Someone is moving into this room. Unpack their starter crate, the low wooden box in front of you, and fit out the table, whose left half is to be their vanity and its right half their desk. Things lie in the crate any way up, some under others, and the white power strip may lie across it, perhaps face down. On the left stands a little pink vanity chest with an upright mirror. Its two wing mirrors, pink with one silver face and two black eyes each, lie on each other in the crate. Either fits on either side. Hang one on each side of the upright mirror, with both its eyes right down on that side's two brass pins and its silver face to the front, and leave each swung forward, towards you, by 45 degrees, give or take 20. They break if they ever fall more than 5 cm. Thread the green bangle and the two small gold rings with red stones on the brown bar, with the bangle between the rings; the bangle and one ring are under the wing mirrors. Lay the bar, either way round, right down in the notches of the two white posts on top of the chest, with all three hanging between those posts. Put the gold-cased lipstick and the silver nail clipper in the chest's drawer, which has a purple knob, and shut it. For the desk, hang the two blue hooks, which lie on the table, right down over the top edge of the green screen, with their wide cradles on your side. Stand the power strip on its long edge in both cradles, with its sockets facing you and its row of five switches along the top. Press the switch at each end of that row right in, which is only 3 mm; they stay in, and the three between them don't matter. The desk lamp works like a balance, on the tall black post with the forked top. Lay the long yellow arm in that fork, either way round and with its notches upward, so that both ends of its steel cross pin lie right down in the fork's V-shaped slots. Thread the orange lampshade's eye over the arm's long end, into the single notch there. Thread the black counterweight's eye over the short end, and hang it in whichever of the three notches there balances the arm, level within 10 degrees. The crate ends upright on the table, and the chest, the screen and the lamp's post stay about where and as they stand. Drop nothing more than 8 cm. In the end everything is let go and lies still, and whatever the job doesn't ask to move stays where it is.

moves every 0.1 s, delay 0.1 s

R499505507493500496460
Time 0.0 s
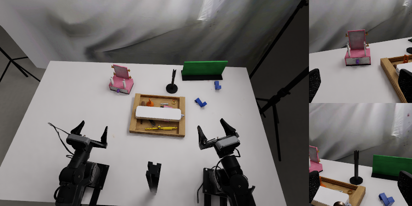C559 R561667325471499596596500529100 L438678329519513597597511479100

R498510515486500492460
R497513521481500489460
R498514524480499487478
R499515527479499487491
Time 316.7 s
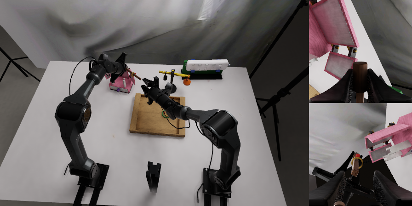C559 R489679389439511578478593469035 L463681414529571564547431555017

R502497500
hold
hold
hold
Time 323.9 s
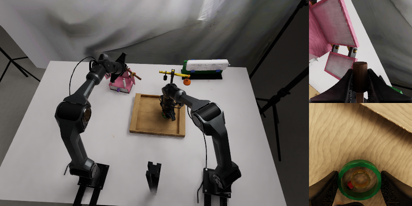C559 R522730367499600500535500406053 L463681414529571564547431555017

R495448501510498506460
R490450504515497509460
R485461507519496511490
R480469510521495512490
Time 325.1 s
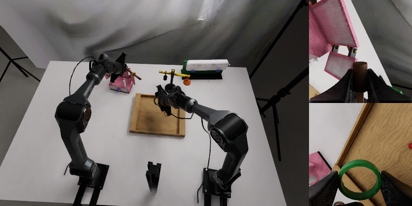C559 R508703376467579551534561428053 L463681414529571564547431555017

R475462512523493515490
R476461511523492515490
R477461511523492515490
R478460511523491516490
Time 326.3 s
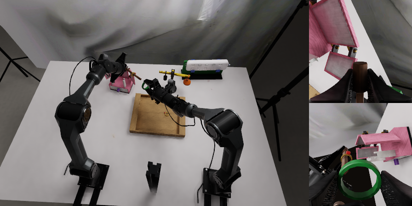C559 R492682388431516571507599484053 L463681414529571564547431555017

R489484506510495506490
R491484505509496506490
R493486503507497504490
R495487502505498502490
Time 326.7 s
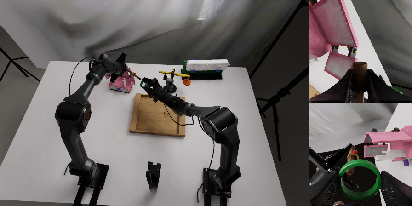C559 R490681389428508569502600491053 L463681414529571564547431555017

R496488501504499501490
R496489501504499501490
R496489501503499501490
R496489501503499501490
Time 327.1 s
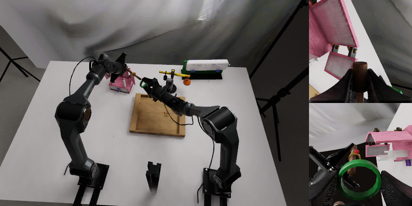C559 R489680389428506569502600493053 L463681414529571564547431555017

R497491501
R498495500
R498497499
R499498499
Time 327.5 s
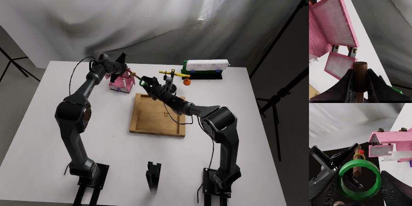C559 R489679390427504569501600495053 L463681414529571564547431555017

R499498499
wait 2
R493498505
R486497510
R481501515
R478510516
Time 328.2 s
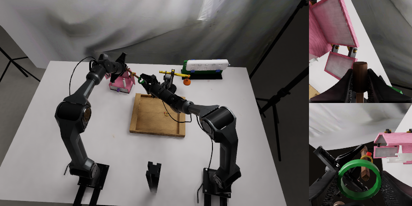C559 R486676393427501568500600498053 L463681414529571564547431555017

R478515517497500499490
R479516517497500499490
R482515515496500499490
R485515513496500499490
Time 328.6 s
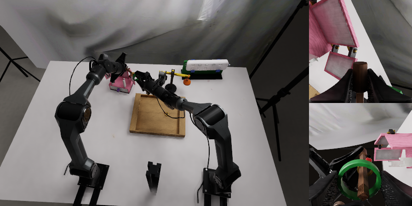C559 R479678398426501568500600499053 L463681414529571564547431555017

R491512508496501499490
R495511503497500499490
R497509500
R498508500
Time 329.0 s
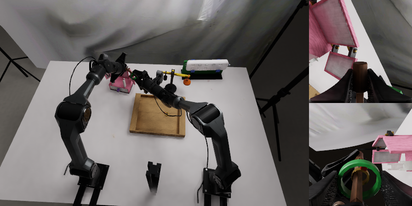C559 R477679401427502568500600497053 L463681414529571564547431555017

R498507499498500500514
R499507499498500499514
R499506499498500499512
R499504500
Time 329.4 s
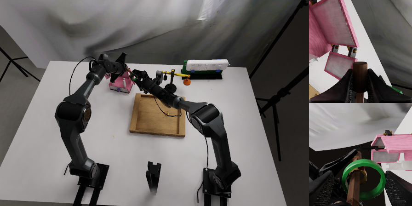C559 R477680401427503568500600497065 L463681414529571564547431555017

R500503500
hold
hold
hold
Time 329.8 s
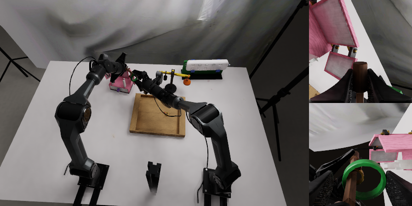C559 R476681401427504568501600495066 L463681414529571564547431555017

hold
R507497495
R513495490
R520493485
R522488483
R521485485502501502500
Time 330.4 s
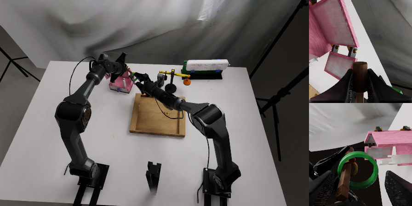C559 R479683397426507567502600493066 L463681414529571564547431555017

R519486489503501502500
R517488491503501501500
R515489493503501501500
R514490495
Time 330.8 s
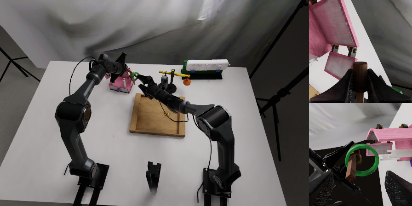C559 R484681392426506567502600493066 L463681414529571564547431555017

R513490495
R512490496
R512490496
R511490496
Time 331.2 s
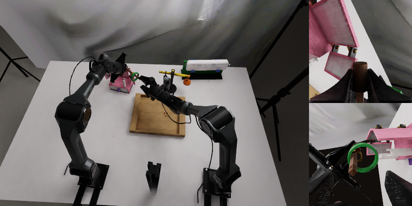C559 R486680390426506567502600493066 L463681414529571564547431555017

R509491498
R507492500
R506492501
R505492501
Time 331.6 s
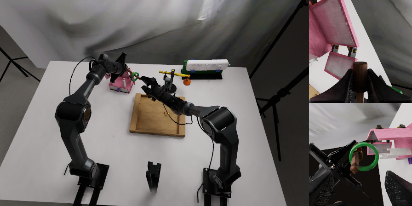C559 R488679389427506568502600493066 L463681414529571564547431555017

R505492500
R504494500
R502496500
hold
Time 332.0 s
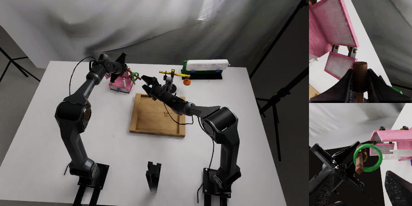C559 R489678389427504568501600495066 L463681414529571564547431555017

hold
hold
hold
R501508494499501492471
R501515488498501484471
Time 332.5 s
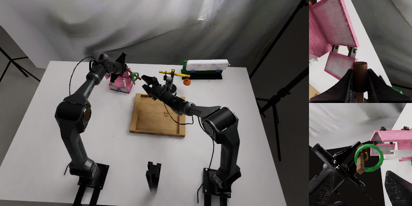C559 R489677389427504568502600496059 L463681414529571564547431555017

R502522484497501478484
R501526482496501475500
R502528482496501474500
R503529482496501474500
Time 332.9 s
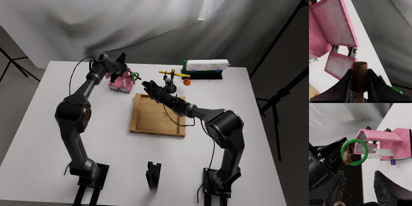C559 R490682385430521568524597494037 L463681414529571564547431555017

R505529483495500474500
R506528483495499474500
R508527484494497475500
R508524486494497475500
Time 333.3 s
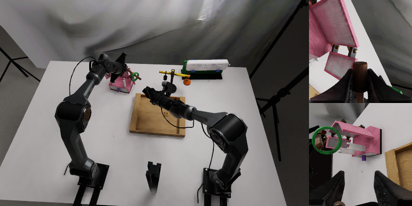C559 R492691379439544566551586490037 L463681414529571564547431555017

R509521487494495476500
R510521487494494476500
R512520488492493477500
R515520489491492477500
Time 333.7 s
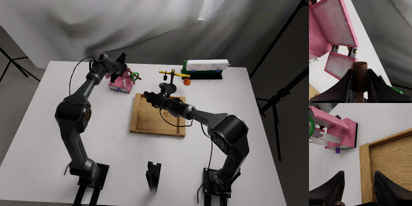C559 R496697375450563560572568488037 L463681414529571564547431555017

R516519489490491478500
R518521489489491478500
R521523491488490478500
R523525491487490479500
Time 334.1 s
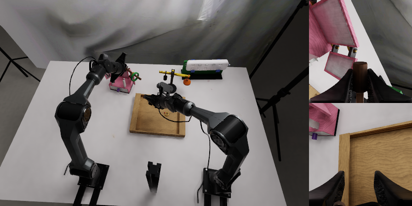C559 R501701372460578548587549492037 L463681414529571564547431555017

R524525491486489480500
R525524491485488480500
R525523491485487481500
R525522491485487482500
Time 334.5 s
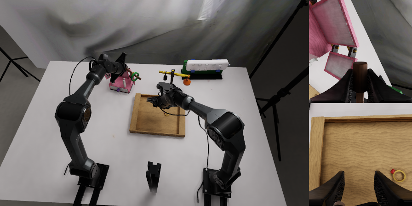C559 R509707370473591533596529499037 L463681414529571564547431555017

R517518492488491487500
R515516493489493489500
R513515493490493489500
R513515494490493489500
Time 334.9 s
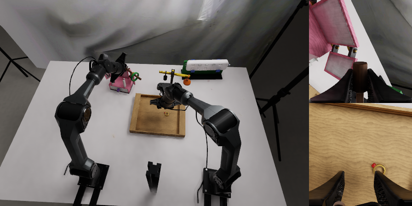C559 R514711369483597520598516508037 L463681414529571564547431555017

R511513494491495492500
R510512495492495492500
R509512495493495493500
R508512495493495492500
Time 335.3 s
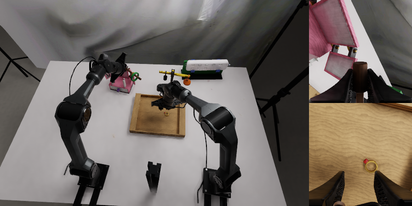C559 R517713368489599512599510514037 L463681414529571564547431555017

R509512495492495492500
R509512496492495492500
R509511495493496493500
R507508496495498495500
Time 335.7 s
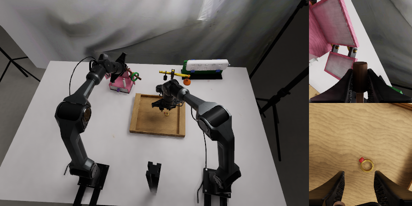C559 R519716368494600506598505519037 L463681414529571564547431555017

R505506496497500496500
R503505497497500497500
R503505497497501498500
R502505497497501498500
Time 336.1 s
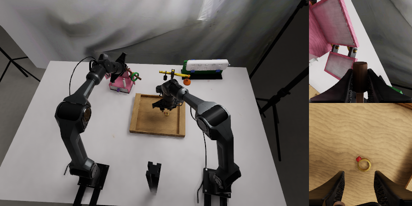C559 R519716368496600504598503521037 L463681414529571564547431555017

R502504497
R501502498
hold
hold
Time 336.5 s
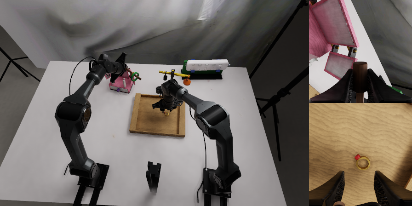C559 R520717367497600502598502521037 L463681414529571564547431555017

hold
R502509501500494499500
R503517501499488498500
R503516501499488499500
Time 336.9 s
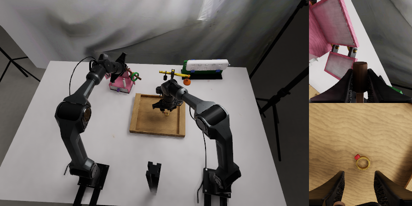C559 R520718367498600501597502523037 L463681414529571564547431555017

R503517502500489499500
R503517503500491499500
R502516503501491499500
R502513502500493500500
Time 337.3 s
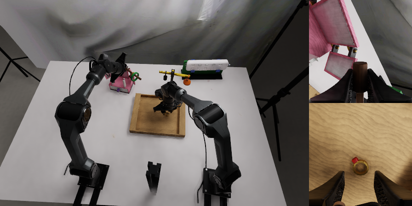C559 R521723367499600499594501534037 L463681414529571564547431555017

R501511501501496500500
R501510501
R500511501
R500511501
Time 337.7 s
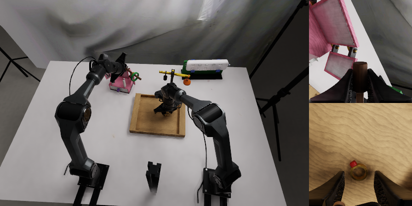C559 R522727367500600499593500537037 L463681414529571564547431555017

R500511500
R500509500
R500506500
R500503501
